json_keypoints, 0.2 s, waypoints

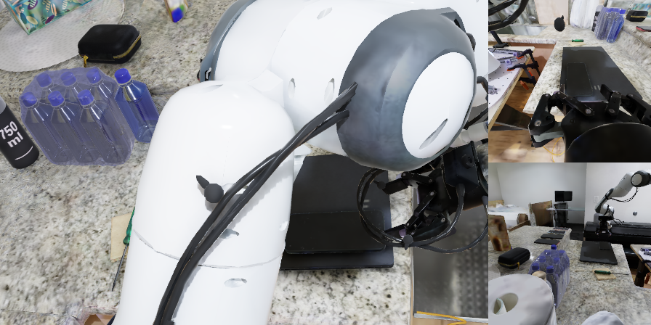R 419 -200 71, 6 88 -47, 100 -8 -1, 88. Camera -144 -184 789, 69 21 -69, 6 -97 -24
{"arm": {"points": [411.3, -306.1, 126.5, 365.5, -196.2, 70.8, 472.7, -204.3, 70.2]}}

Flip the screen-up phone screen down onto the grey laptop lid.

{"arm": {"points": [412.9, -292.6, 105.2, 366.8, -182.9, 49.2, 474.0, -190.8, 48.6]}}
